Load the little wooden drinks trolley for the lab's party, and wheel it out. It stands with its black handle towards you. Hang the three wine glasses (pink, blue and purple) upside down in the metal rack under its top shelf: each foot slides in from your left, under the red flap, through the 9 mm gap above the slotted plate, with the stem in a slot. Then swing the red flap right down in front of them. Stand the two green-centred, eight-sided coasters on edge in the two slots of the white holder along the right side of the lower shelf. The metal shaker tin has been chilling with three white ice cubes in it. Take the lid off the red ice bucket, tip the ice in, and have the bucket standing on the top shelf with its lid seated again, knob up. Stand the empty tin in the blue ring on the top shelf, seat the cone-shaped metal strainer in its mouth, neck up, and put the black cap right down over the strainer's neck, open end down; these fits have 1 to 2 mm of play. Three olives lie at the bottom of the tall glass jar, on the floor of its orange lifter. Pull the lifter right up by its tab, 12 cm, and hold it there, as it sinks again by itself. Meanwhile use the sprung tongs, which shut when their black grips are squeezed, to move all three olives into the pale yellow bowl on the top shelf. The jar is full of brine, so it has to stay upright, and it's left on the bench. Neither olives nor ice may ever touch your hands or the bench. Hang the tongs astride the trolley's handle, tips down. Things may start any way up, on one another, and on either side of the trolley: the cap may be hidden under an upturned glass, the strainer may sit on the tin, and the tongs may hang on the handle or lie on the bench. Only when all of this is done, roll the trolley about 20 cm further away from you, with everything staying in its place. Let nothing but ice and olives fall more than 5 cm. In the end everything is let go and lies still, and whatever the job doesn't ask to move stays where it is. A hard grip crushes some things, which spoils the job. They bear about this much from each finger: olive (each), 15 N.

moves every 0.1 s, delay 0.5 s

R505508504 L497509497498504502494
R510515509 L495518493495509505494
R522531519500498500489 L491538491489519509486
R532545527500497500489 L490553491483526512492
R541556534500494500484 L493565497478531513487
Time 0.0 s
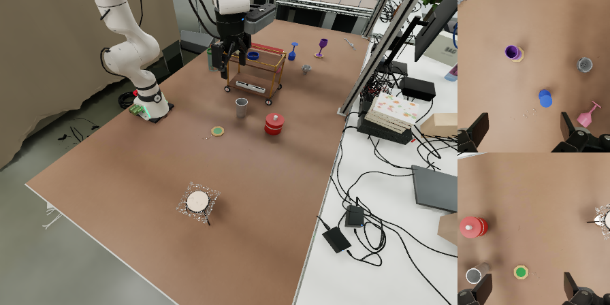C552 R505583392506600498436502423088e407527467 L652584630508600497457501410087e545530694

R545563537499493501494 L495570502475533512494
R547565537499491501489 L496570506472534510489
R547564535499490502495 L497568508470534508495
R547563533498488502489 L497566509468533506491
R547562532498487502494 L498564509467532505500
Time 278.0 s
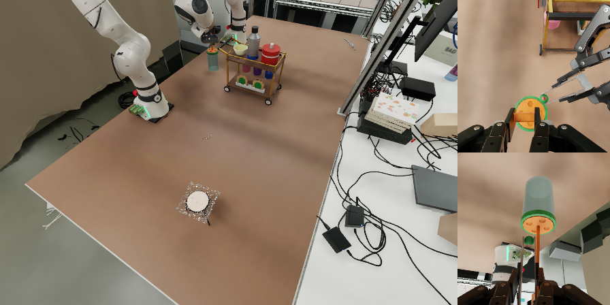C552 R477625579507564576400504506028e375528494 L476622597537591481454500411027e459569730

R543471447498525508500
R545486446498531509500
R548496446497536508500
R544508453497535507500
R538516462497532507500
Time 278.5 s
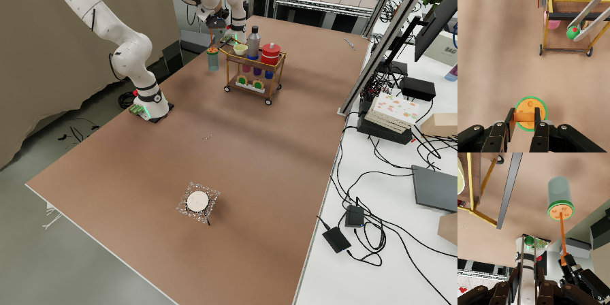C552 R494600558516565574402505517028e368529494 L476622597537591481454500411027e459569730

R525521476498522506500
R516522486499513505500
R507517494500507504500
R503511499501504504500
R500507502501503503500
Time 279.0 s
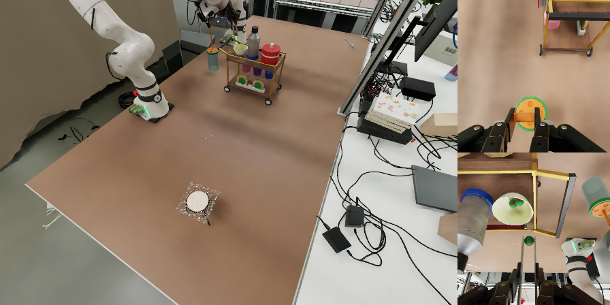C552 R513598536540568561416500554028e370530497 L476622597537591481454500411027e459569730

R499504504501503503500
R498503504501502502500
R498503505501502502500
R498503504
R498503503
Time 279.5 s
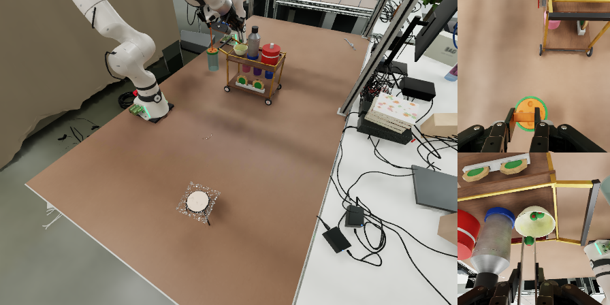C552 R517602532544570556422499562028e373529498 L476622597537591481454500411027e459569730

R498502502
R499502502
R499501501
hold
hold
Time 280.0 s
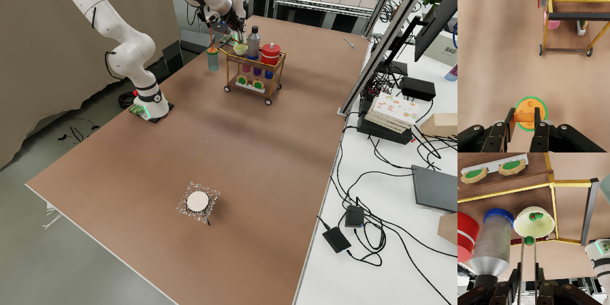C552 R517603532544571556423498563028e373529498 L476622597537591481454500411027e459569730

hold
hold
R500504499
R500509500
R499514500
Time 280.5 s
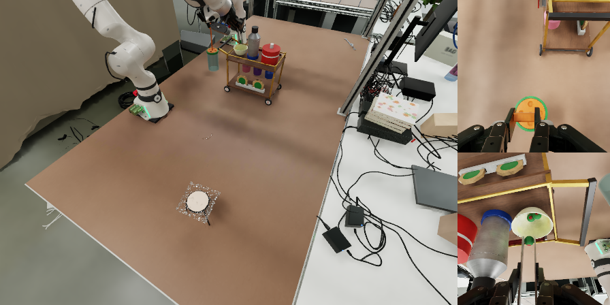C552 R517604533544571555423498564028e373529498 L476622597537591481454500411027e459569730

R500517501
R500518502
R501519502
R501517502
R501516503
R501510503
R502505503
R502502502500499498506
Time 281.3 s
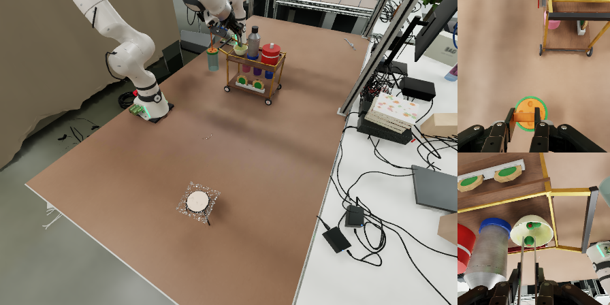C552 R516609532543571555424496565028e375528497 L476622597537591481454500411027e459569730

R502500502500499498506
R501499502500498498505
R501499503
R501500502
hold
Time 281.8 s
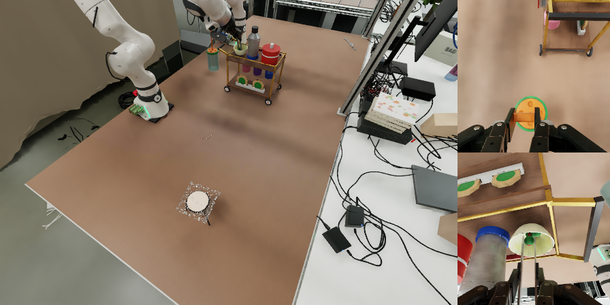C552 R516613532543572555424496565029e377528496 L476622597537591481454500411027e459569730

hold
R502500498
R502500498
hold
hold
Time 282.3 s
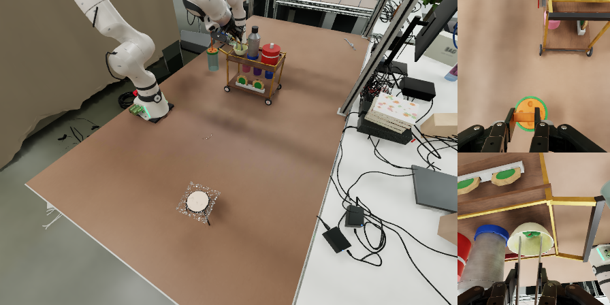C552 R516613533543571556423497563034e377528496 L476622597537591481454500411027e459569730

hold
hold
hold
hold
hold
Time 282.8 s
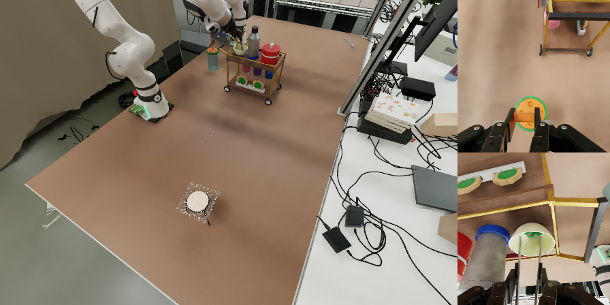C552 R516614533543571556423497564034e377528496 L476622597537591481454500411027e459569730

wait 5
R499491500 L500508500
R499482500 L500516500
R496472501 L500527500
R492465501499500502500 L500535500
R482465508495498503500 L500540500
R473466515491496505500 L500540501
R461475528487493506500 L500540501
R453482536484492508500 L500539501
R452495536483492508500 L500537501
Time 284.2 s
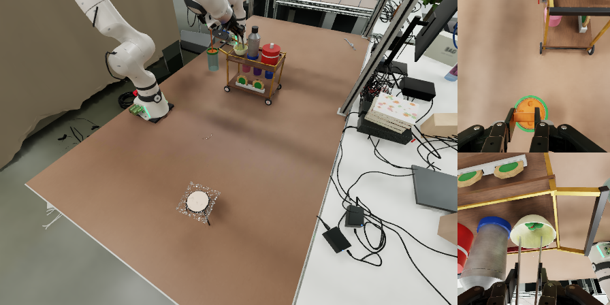C552 R518608534543570557422498563034e376528497 L476627597537591481454500411027e459570730

R454504531484493507500 L500536501
R463511518488495505500 L500529501
R472513507491498504500 L500524501
R482510498494500503500 L500518500
R487507493496501503500 L500515500
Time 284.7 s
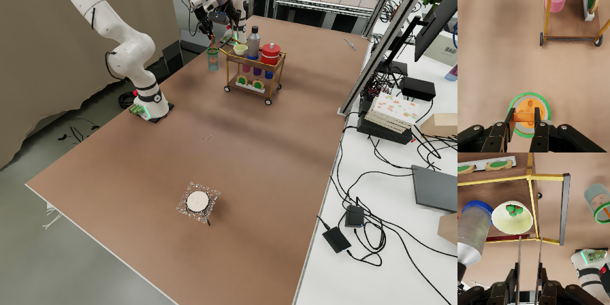C552 R509600544534578552416500555034e370531500 L476641597537591481453500412027e457573730

R490505492497502502500 L500510500
R491504492497502502500 L500507500
R491503492497502502500 L500504500
R491503493497502502500 L500503500
R492501494 L500503500499499499528
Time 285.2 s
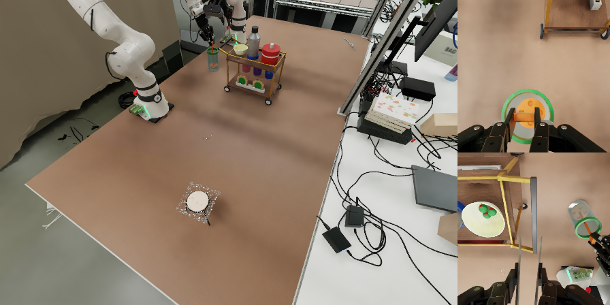C552 R500602552526585545412502548034e365533503 L476651597537591481453501412027e456575729

R494500495 L500503500499499499528
R495499497 L500503500499499499528
R497499499 L500501500499499499521
L499500500499499499513
hold
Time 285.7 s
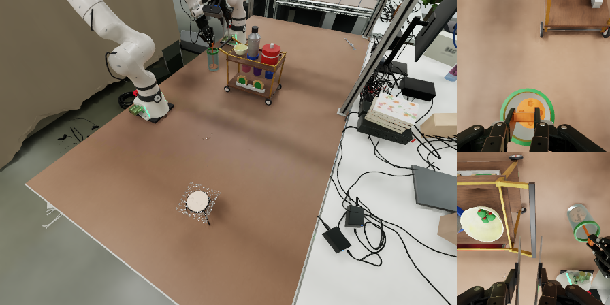C552 R499603551525587543413501548034e365533503 L476652597537591481453501412027e456575729

hold
hold
hold
hold
hold
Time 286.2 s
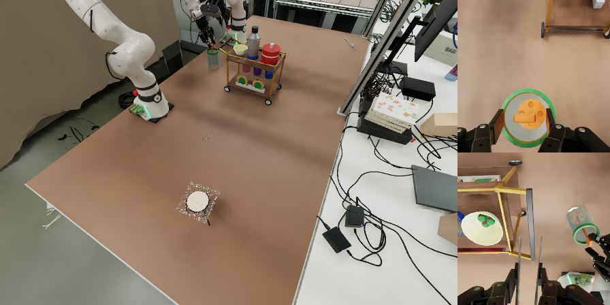C552 R497603550526587542413502549034e363534503 L476653597538591481454500411055e455576729

hold
hold
hold
hold
hold
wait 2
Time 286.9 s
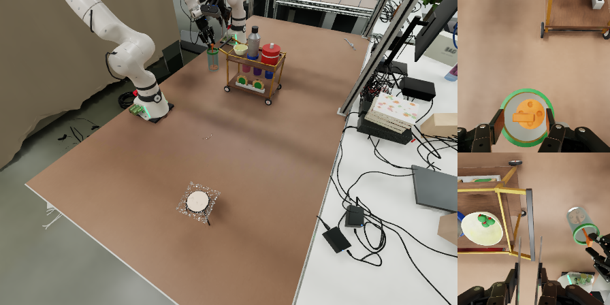C552 R497603550526587542413502549034e363534503 L476652597538591481454500411055e455576729

hold
R501499501 L499493501
R501499501 L497486501
R501499501 L495474503
R501499501 L492464505
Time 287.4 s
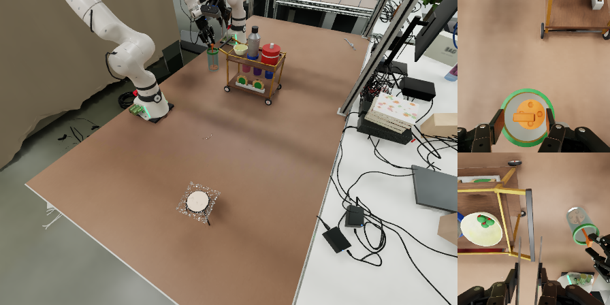C552 R497603550525587543413501549034e363534503 L476652597538590481454501411055e456576729

L491461508e510485507
L490461510e510485506
L492471510503499502500
L493479509503499503500
L495490508504499503500
L497496507504500503500
L497500507504500503500
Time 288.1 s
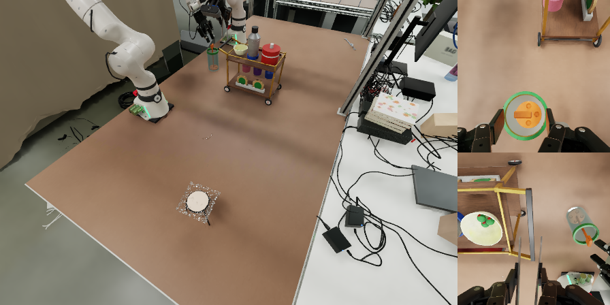C552 R497603550525587543413501549034e363534503 L474640596540589478453499412055e457574731

L497500507504500503500
L497500507504500503500
L497500507504500503500
L497500505503500503500
L498500504502500502500
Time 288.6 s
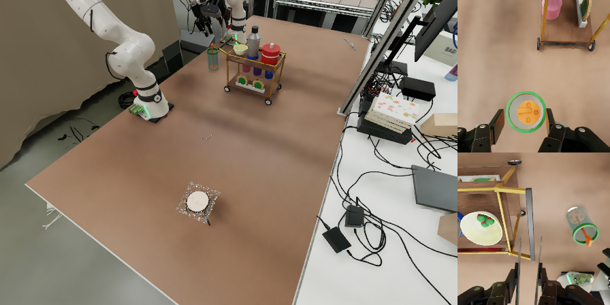C552 R497603551525587543413501549034e363534503 L473635597540589477453498412055e458573732

L499500502
hold
hold
hold
hold
hold
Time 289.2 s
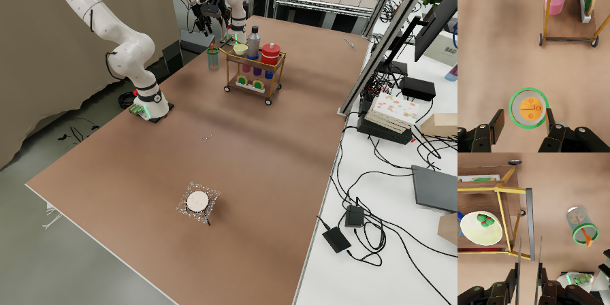C552 R497603551525587543413501549034e363534503 L473635598537591480454500411055e459571732

R501507500
R501514500
R500525500
R499533500
R498539500
R498541500
R498542499
R499542499
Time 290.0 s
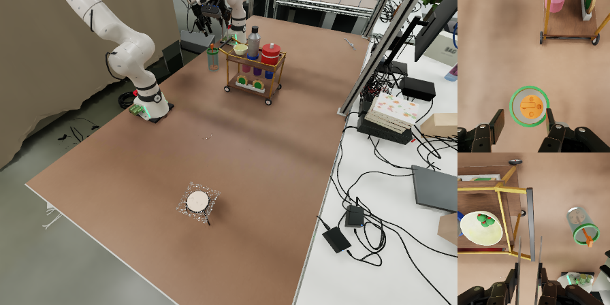C552 R498605551525587542413502549034e364533503 L472635599537591481454500411055e459570732

R499541498
R499540499
R499533499
R499526498
R499520498
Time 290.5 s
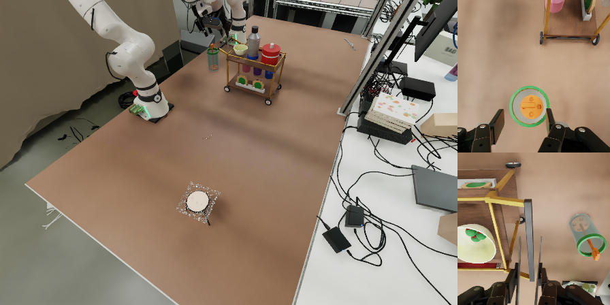C552 R498619551525587542412502548034e368532502 L472635599537591481454500411055e459570732

R499517498
R499517498
R499517498
R499516497
R499515497
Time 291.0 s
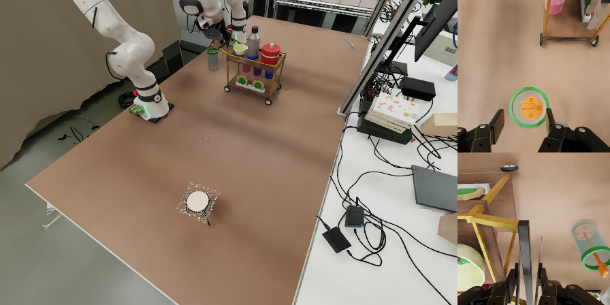C552 R498630551524587542412501548034e374530501 L473635598538590480454500411055e459571732

R499511497
R499508497
R499505496
R499504496
R499503496500501499518
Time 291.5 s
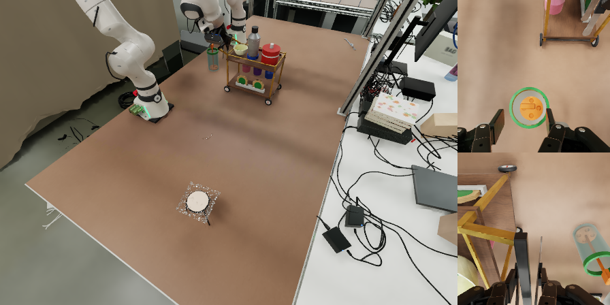C552 R498634551524587543412501548034e377529500 L473635598538590480454500411055e459571732

R499502497500501499518
R499500498500501499515
R499499498500501500506
R499499498
R500498498
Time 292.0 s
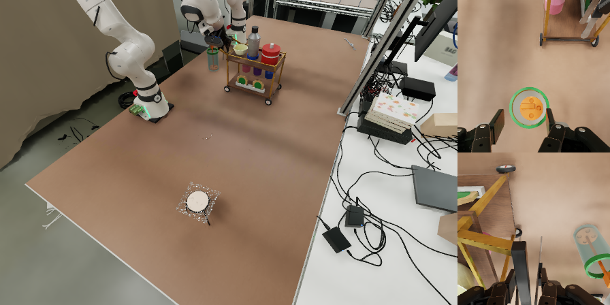C552 R498636551525587543413501549036e379528500 L473635598538590480454500411055e459571732

R500498499
R500498499
hold
hold
hold
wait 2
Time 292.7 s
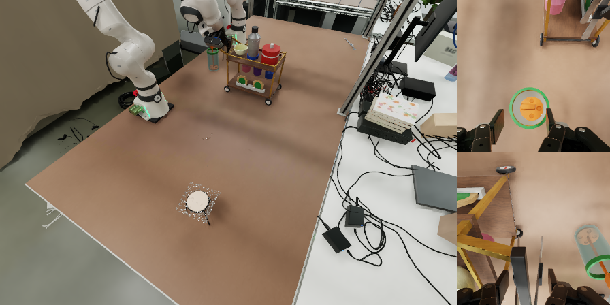C552 R498637551526587543413501549053e378529500 L473635598538590480454500411055e459571732

hold
hold
R498501501
hold
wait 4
R499491498
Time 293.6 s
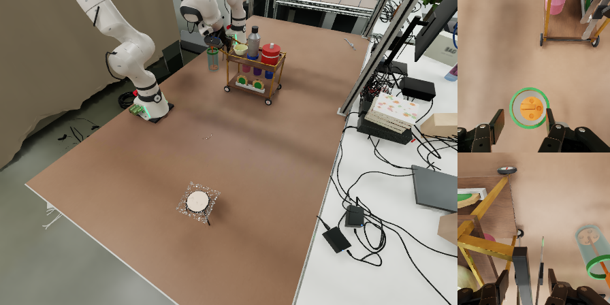C552 R498637550526587543413501550053e378529500 L473635598538590480454500411055e459571732

R498482496
R497469492
R496458489
R495455486
R493456485
R488465480
R484474475500499500500
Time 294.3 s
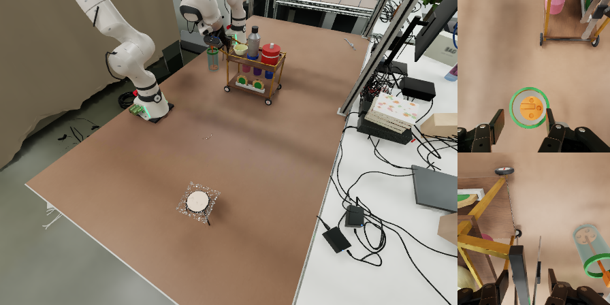C552 R497634550525587543413500550053e374530501 L473635598538590480454500411055e459571732

R485486477
R488496480
R492501488
R494502494
R496500497
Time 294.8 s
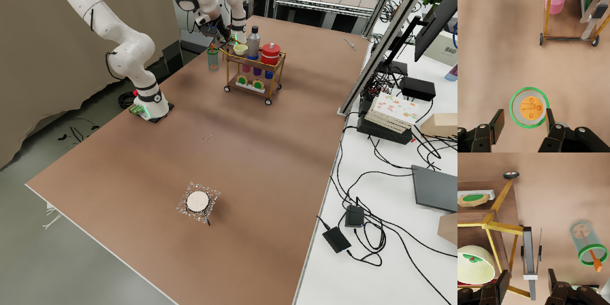C552 R494620544525587543413500550053e364534503 L473635598538590480454500411055e459571732

R497499498500497500500
R498499498500497499500
R499499498500497499500
hold
hold
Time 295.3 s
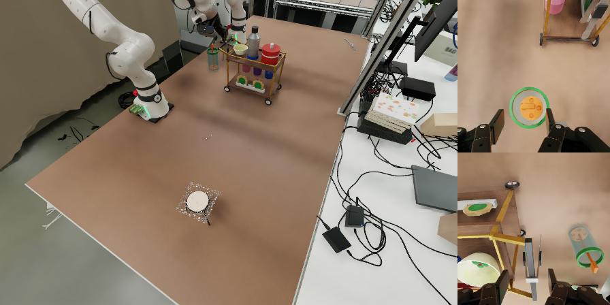C552 R492620540525587543414499551053e359536503 L473635598538590480454500411055e459571732

hold
hold
hold
R502501501
R502501501
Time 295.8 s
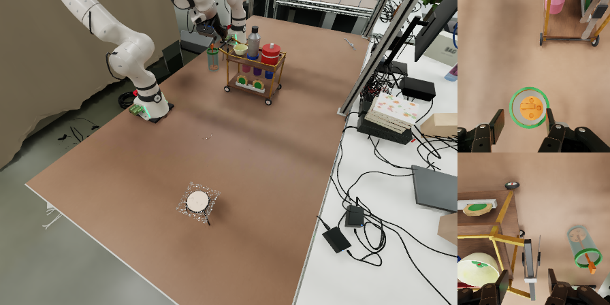C552 R491619539525587544413500550053e358536502 L473635598538590480454500411055e459571732

R502501501
R502500501
R502500501
R502499501
R502499501
R502499501
R502499501
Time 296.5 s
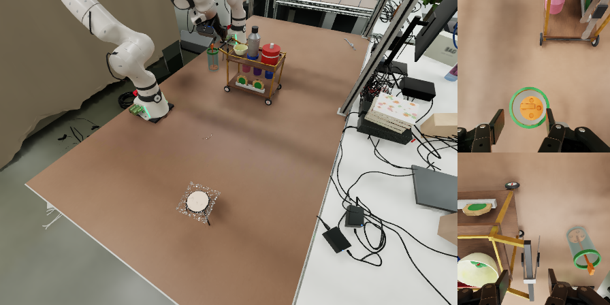C552 R491620539524587544413500549053e358536502 L473635598538590480454500411055e459571732

hold
hold
hold
R503506504
R504513508
R506521512
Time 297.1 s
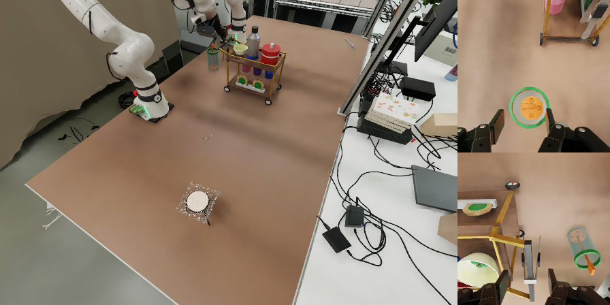C552 R491620539525587544413500549053e359535502 L473635598538591480454500411055e459571732

R508526516
R507523515
R507520513
R506514510
R506510509
R505506507
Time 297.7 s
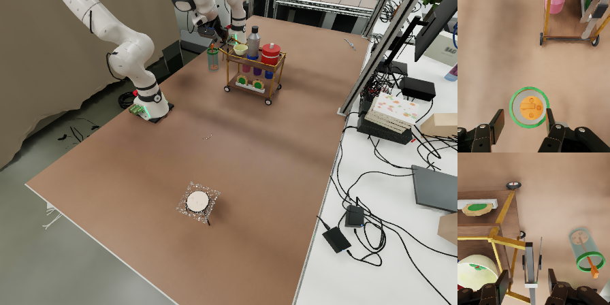C552 R492624541525587542413501549053e362534501 L473635598538591480454500411055e459571732

R504503505
R503501503
R503499502
R502499501502501500460
R502499500501501500460
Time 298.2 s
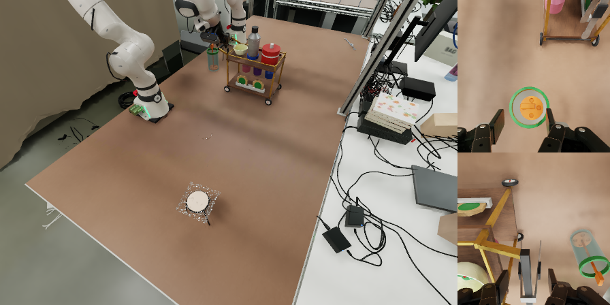C552 R494630544524587542413500548053e368531501 L473635598538591480454500411055e459571732

R502500499501501500460
R501500499500500500462
R500500499500500500472
R499500500500500500483
R499499500500500500490
